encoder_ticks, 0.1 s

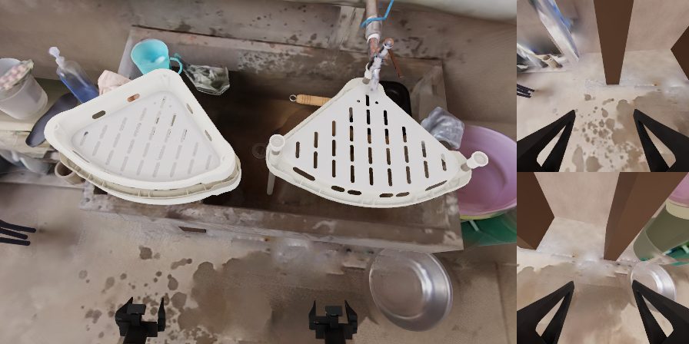R joints 5 -9 1 96 1 -41 1, 602 -284 -346, 78 -7 -62, 3 -99 16, 89. L joints -6 7 0 -98 1 39 0, 593 275 -346, 79 5 -61, -2 -99 -11, 89. Torso joints -590. Base. Camera 635 -46 677, 36 0 -93, 3 -100 2
2104,1948,2055,3146,2059,1587,2055,89,1975,2133,2047,934,2054,2496,2052,89,-590,0,0,2048

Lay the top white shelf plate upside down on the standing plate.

2104,1948,2055,3146,2059,1587,2055,89,1975,2133,2047,934,2054,2496,2052,89,-590,9,4,2048
